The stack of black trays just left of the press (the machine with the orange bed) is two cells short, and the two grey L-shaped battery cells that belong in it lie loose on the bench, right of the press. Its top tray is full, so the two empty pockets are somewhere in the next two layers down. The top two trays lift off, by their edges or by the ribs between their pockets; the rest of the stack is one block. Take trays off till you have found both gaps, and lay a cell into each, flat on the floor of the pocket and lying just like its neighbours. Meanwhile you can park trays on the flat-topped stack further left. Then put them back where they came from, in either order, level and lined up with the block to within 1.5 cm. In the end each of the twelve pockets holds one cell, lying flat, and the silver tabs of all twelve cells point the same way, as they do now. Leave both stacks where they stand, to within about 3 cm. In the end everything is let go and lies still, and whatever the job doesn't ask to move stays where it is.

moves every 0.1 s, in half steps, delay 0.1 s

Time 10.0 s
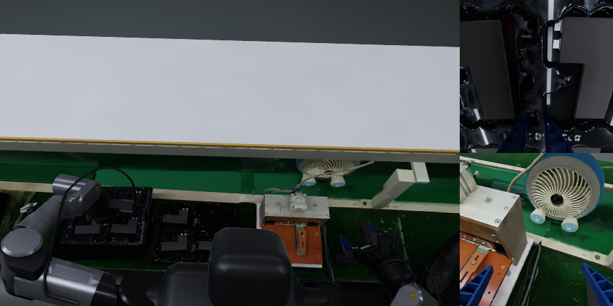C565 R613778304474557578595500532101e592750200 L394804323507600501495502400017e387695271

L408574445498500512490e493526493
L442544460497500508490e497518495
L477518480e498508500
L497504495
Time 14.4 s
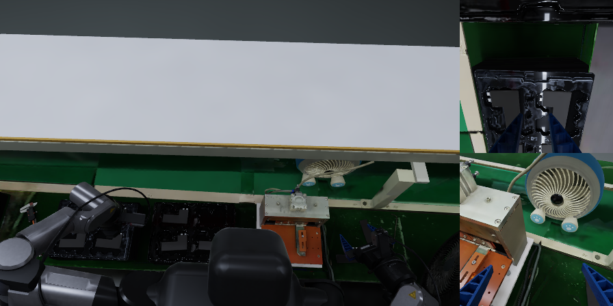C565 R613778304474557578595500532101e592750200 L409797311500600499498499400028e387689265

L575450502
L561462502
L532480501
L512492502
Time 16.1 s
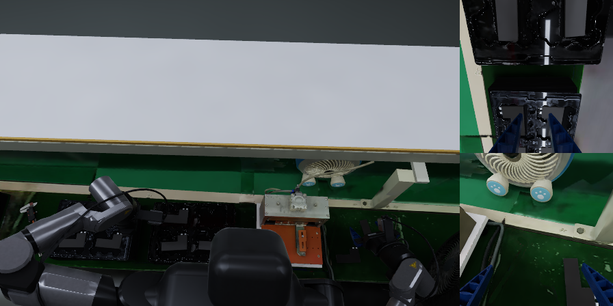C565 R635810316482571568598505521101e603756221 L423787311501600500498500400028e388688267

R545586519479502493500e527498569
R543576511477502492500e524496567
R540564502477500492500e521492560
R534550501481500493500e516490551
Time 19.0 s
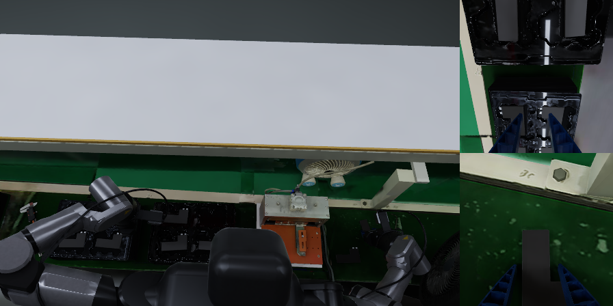C565 R651840317492588546598499519047e610754245 L423787311501600500498500400028e388688267

R496506501
R496508499
R500500500
R500500500
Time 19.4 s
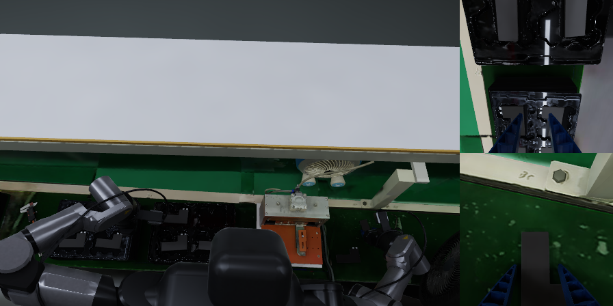C565 R651840318492588546598499519047e610754246 L423787311501600500498500400028e388688267

hold
hold
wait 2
R498500498500500500495
R498500500500500500495
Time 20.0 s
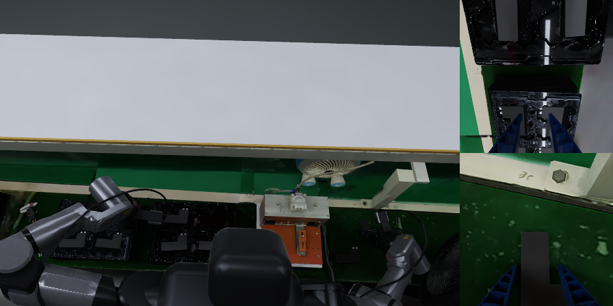C565 R651840318492588546598499519046e610754246 L423787311501600500498500400028e388688267

R500502498500500500490
R500502498500500500490
R498500500500500500490
R500500500500500500490
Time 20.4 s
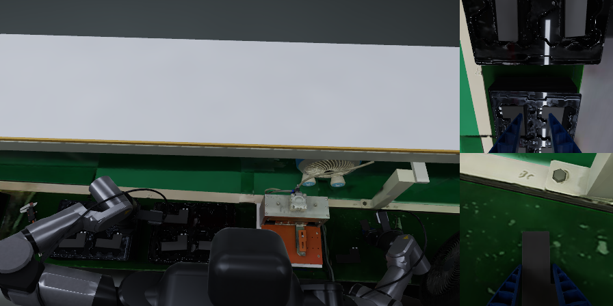C565 R651840318492588546598499519033e610754246 L423787311501600500498500400028e388688267

R500502500500500500490
R498502500500500500495
R498502500500500500495
R495472495502500500495
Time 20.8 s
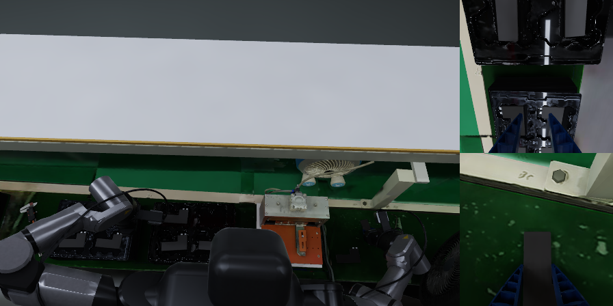C565 R651840318492588546598499519031e610754245 L423787311501600500498500400028e388688267

R489444490502498500505
R474420475508488501500
R457408465514482502500
R448410461516480503500
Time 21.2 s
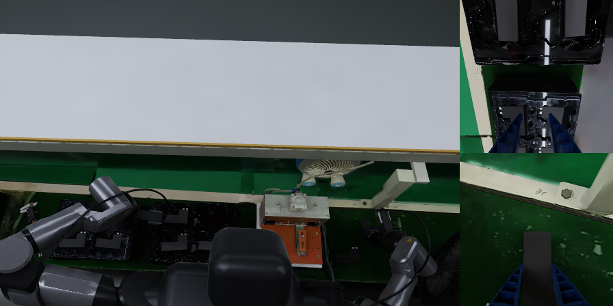C565 R646827316487586549597500525031e610753236 L423787311501600500498500400028e388688267

R439414464515480505500
R435412473515480505500
R434412479516480503500e499468433
R431414487516480503500e502462438
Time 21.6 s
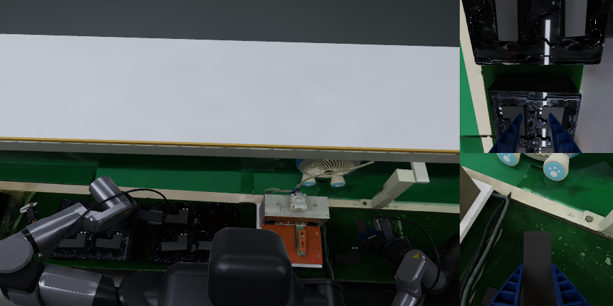C565 R632808311476579557592500539031e608751221 L423787311501600500498500400028e388688267

R432418485512480502500
R428416494514482502500
R427414500516482503500
R424416504514482504500e509462469
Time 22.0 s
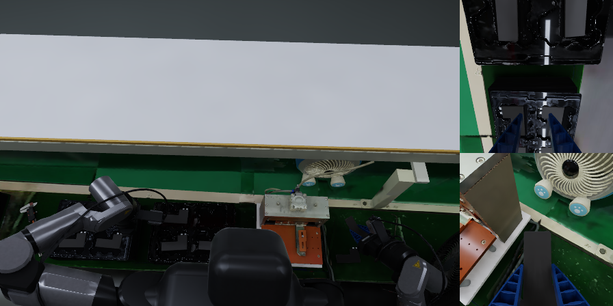C565 R617790309466572561585497552031e608745212 L423787311501600500498500400028e388688267

R424418508514482504500e516456474
R424424508512480502500
R423422514514482502500
R420420519516482503500
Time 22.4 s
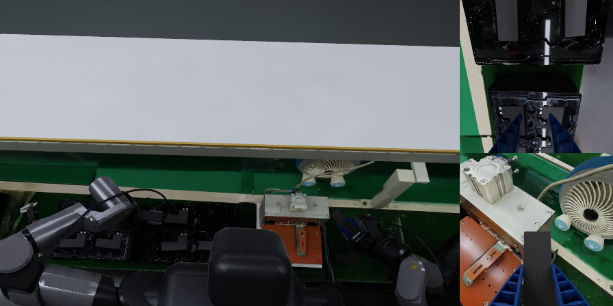C565 R600774311455564562578494562031e610740208 L423787311501600500498500400028e388688267

R420420521516480503500e523476510
R419420525514482502500e529472519
R421424526512482502500
R418422531516482503500
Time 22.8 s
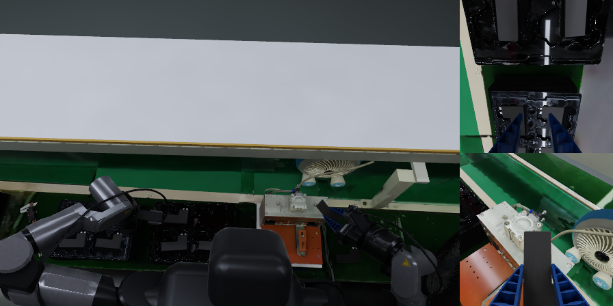C565 R584758316445557561569490571031e614736212 L423787311501600500498500400028e388688267

R417422535516482503500
R429438527512484502500
R444450519510488502500
R470472509506494501500
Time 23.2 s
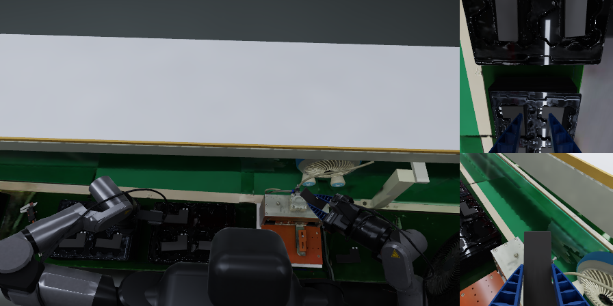C565 R569744322438551559562485577031e619734220 L423787311501600500498500400028e388688267

R489490502
hold
hold
R498498502e500502502
R493500505499500504500e499506508
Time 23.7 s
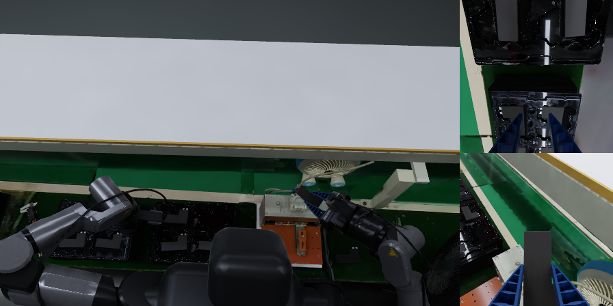C565 R566742323436550559560484578031e620733223 L423787311501600500498500400028e388688267

R486504510499498508500e498512514
R481508515498498510500e497518520
R474510520496498512500e496524528
R466512523495498515500e494528536
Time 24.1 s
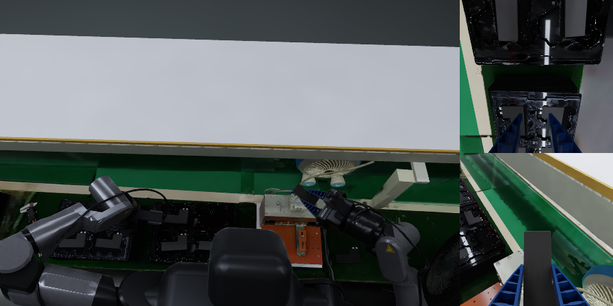C565 R563743325433547558560488579031e620736226 L423787311501600500498500400028e388688267

R457514526495496515500e493530541
R447518528493494517500e492532549
R434520530491490517500e490532559
R425522528489488516500e488532565
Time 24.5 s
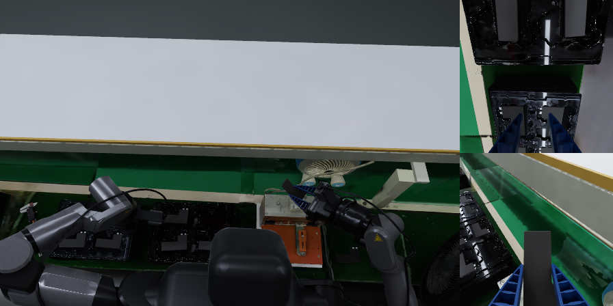C565 R554747330427543553558499581031e618742234 L423787311501600500498500400028e388688267

R415522525490486515500e483530568
R404524519490484513500e480526574
R395524513489482508500e477522577
R388528506487480504500e472518583
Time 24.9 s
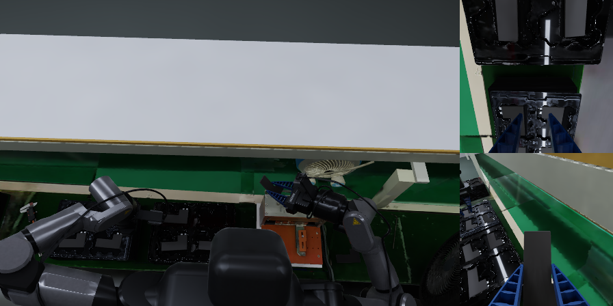C565 R536753335418540541549511586031e615747248 L423787311501600500498500400028e388688267

R383530499489478502500e470512586
R380534491490476498500e468506586
R384540481489474492500e464498587
R387542474492474489500e462492585
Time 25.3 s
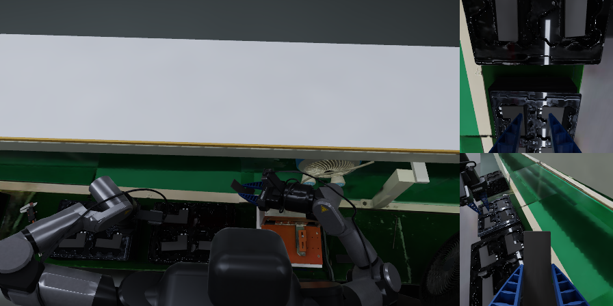C565 R513761334413544524536519591031e609749265 L423787311501600500498500400028e388688267

R396548467494474485500e461486581
R407554463497474481500e459480576
R421560461500476478500e460474573
R435564461502478474500e459470568
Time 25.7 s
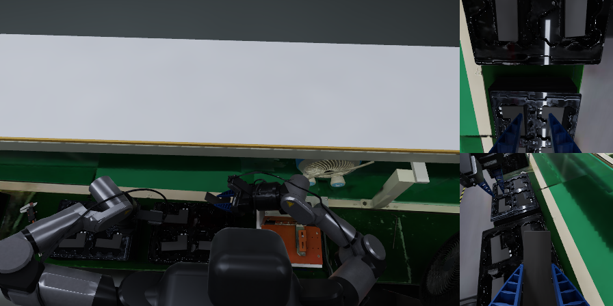C565 R493773327417555507521520596031e601746282 L423787311501600500498500400029e388688267

R453566466502480472500e460466562
R466566470506480473500e461464556
R481566479508482473500e461462551
R492564485509484471500e464462545
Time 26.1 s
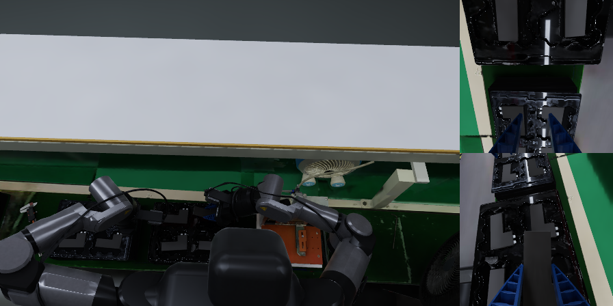C565 R484787320429571498511514598031e593740294 L423787311501600500498500400028e388688267

R503558494510488473500e465462539
R511552498512488476500e471466532
R516546503512490478500e474468526
R515536506509492481500e476472522
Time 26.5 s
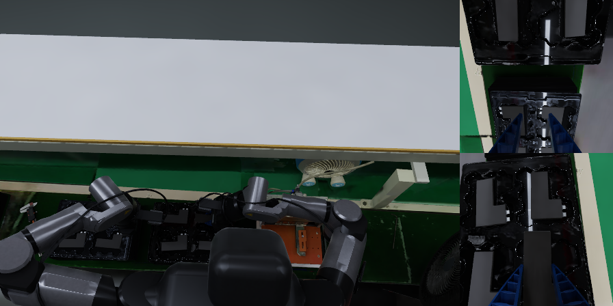C565 R486800319444583498505505600031e587733301 L423787311501600500498500400029e388688267

R513526508508494485500e481478517
R509518508506496489500e486484512
R506510503503498494500e493492507
R502504502e498496502
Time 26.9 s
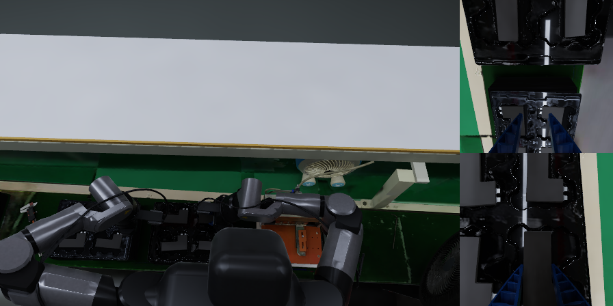C565 R489805320453588501501500600031e583729304 L423787311501600500498500400028e388688267

hold
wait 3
R498502500
R498506500
R498506500
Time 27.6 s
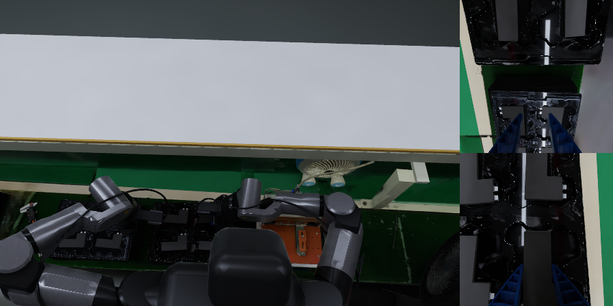C565 R489806321453588501502500600031e583728305 L423787311501600500498500400029e388688267

R500508500
R500508500
R500508498
R498508498
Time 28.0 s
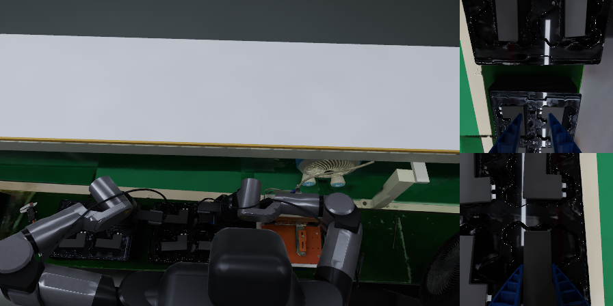C565 R489807321453588501502500600031e583729304 L423787311501600500498500400029e388688267

R498510498
R500508498
R500506498
R500508498
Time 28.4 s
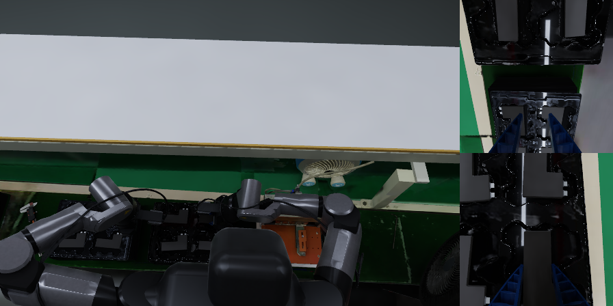C565 R489808321453588501502500600031e582729304 L423787311501600500498500400029e388688267

R498506498
R498506498
R500508498
R500508498
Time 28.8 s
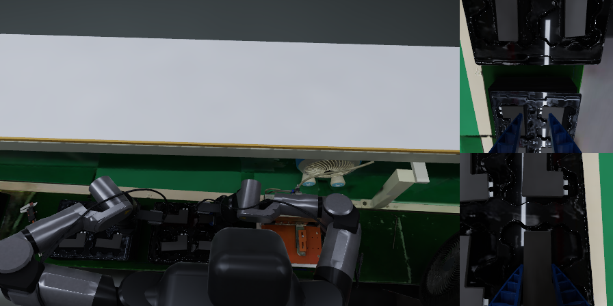C565 R489809321453588501502500600031e582730304 L423787311501600500498500400029e388688267

R500508498
R498508498
R498506498
R498504498
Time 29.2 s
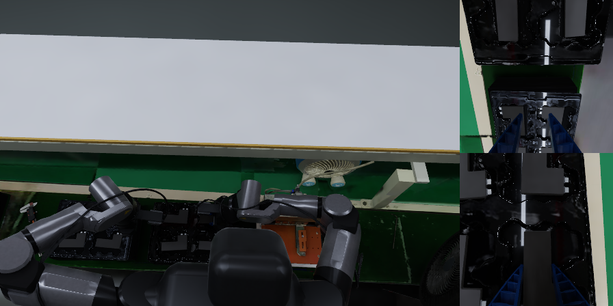C565 R489810321453588501502500600031e582731304 L423787311501600500498500400029e388688267

R500504498
R501502496
R501502496
R501502496
R501502496
R501502496
R502502498
R502502498
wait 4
R500500500
hold
hold
hold
R500500502500500500514
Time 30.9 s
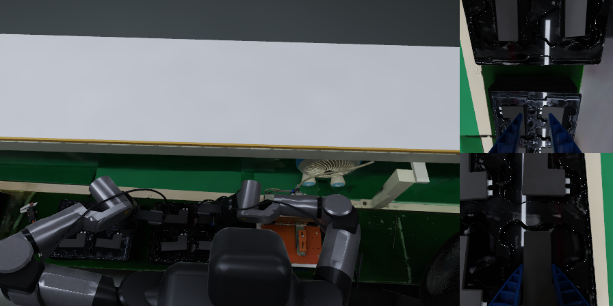C565 R488810321453588501501500600031e582731304 L423787311501600500498500400029e388688267

R500500502500500500508
hold
hold
hold
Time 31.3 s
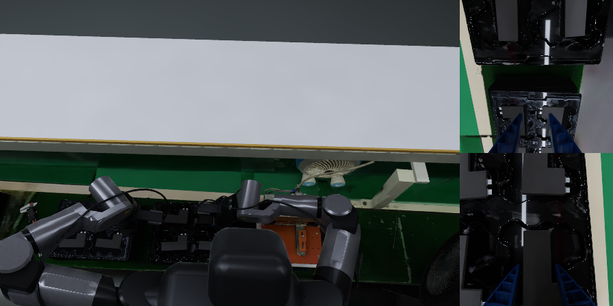C565 R489810321453588501501500600040e582730304 L423787311501600500498500400029e388688267

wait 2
R508470501
R518442503500502500500
R547424510502512502500
R574420508499518504500
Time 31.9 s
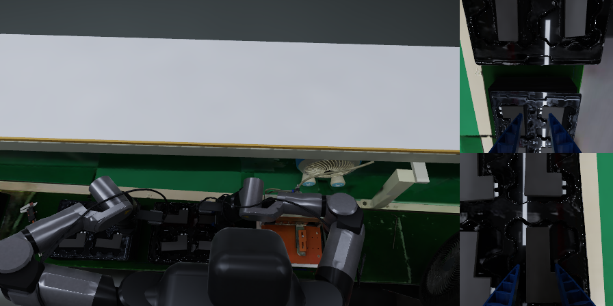C565 R492803321453588501504501600039e587727303 L423787311501600500498500400029e388688267

R588422504497520506500
R589422502499522506500
R592426497499522504500
R590426494499520504500
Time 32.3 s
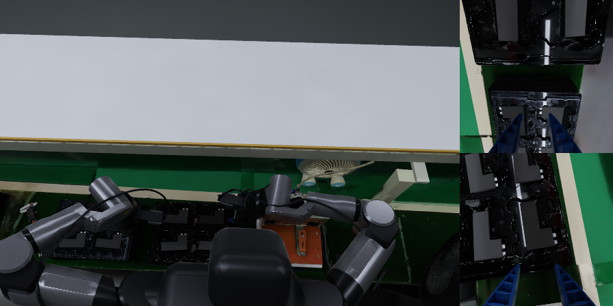C565 R509787321451587506518503598039e604715295 L423787311501600500498500400029e388688267

R590428492499522506500
R593428491499522504500
R593430487497520504500
R591430486499520504500
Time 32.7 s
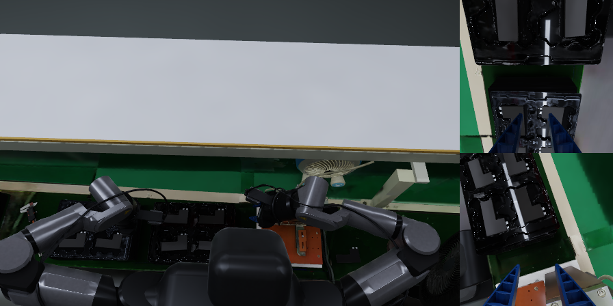C565 R528773318449585512532506594039e619702278 L423787311501600500498500400029e388688267

R594432485499522504500
R594432483497522504500
R596434481498522502500
R597434479500522502500
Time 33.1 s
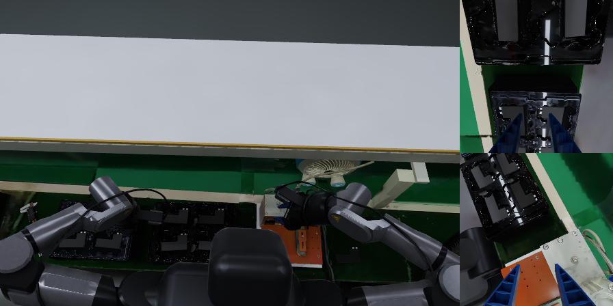C565 R547758314448584517545510589039e625686255 L423787311501600500498500400029e388688267

R597434477500522502500
R597436475498522502500
R594436473498522502500
R592434470498522502500
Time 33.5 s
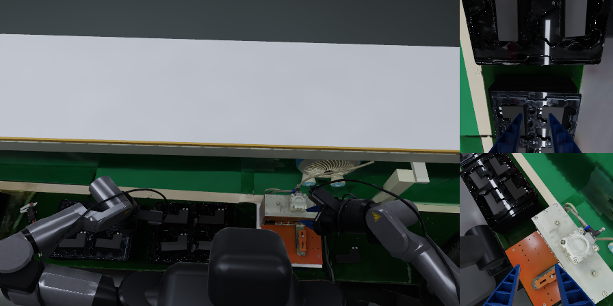C565 R566745308449583522556513582039e621674232 L423787311501600500498500400029e388688267

R577446476500518502500
R560458481502514502500
R530478489500508502500
R510492500
